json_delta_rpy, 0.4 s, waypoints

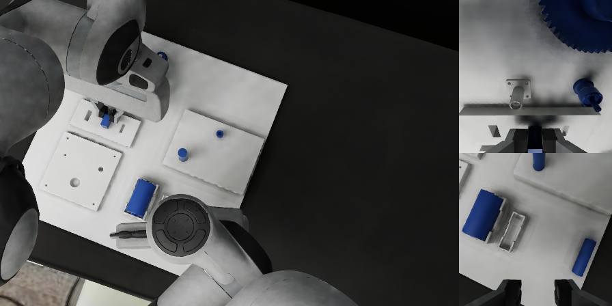R 336 41 79, 3 7 -100, 32 -95 -6, 27. L 507 233 32, -53 4 -85, -8 -100 0, 11. Camera 268 -56 1109, 21 6 -98, 28 -96 0

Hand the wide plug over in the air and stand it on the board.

{"right": {"position": {"x": 76.4, "y": 43.3, "z": 30.4}, "rotation": {"roll": 5.8, "pitch": -15.5, "yaw": 14.3}, "grip": 0.36}, "left": {"position": {"x": 11.6, "y": -7.6, "z": 48.4}, "rotation": {"roll": 0.2, "pitch": -1.6, "yaw": 12.5}, "grip": 0.01}}
